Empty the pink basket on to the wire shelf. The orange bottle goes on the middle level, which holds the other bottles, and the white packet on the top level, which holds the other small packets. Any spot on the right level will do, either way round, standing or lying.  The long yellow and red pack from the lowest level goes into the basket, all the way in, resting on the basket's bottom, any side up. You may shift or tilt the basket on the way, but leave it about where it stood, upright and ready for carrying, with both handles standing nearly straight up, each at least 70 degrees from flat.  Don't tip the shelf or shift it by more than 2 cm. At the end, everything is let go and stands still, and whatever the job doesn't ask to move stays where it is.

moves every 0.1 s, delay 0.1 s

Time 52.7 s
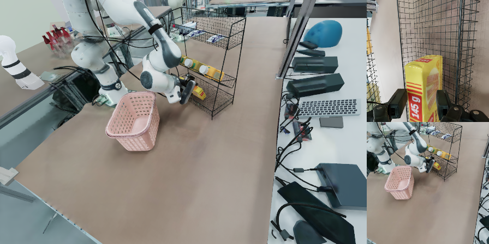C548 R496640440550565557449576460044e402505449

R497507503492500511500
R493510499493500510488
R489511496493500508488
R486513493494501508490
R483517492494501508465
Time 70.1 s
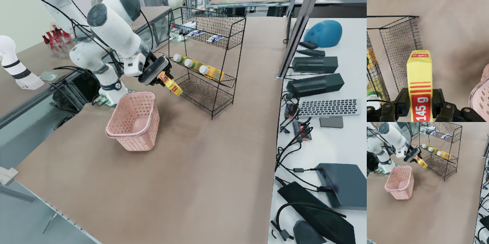C548 R461598406531589534416542465029e357494456

R461470467493517515490
R464477467494515514490
R471484471495512512490
R472491470495511512490
R472495469495511512490
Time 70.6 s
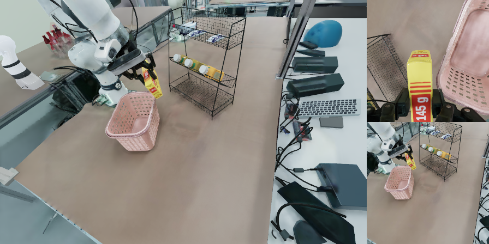C548 R446590395520595523405525480029e349495462

R472497469496511511490
R471498468496511511490
R469499466496510511490
R470499466496510511490
R470501466496510511490
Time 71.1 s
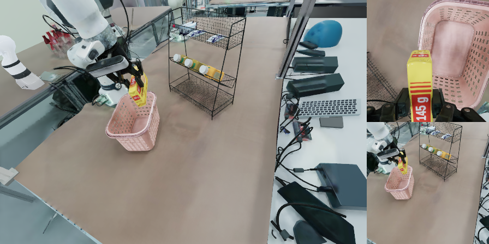C548 R432590385510598515401511494029e349495463

R470504465496510512490
R474505467496509511490
R481516471497507510490
R486525474498506508490
R494537480499503506490
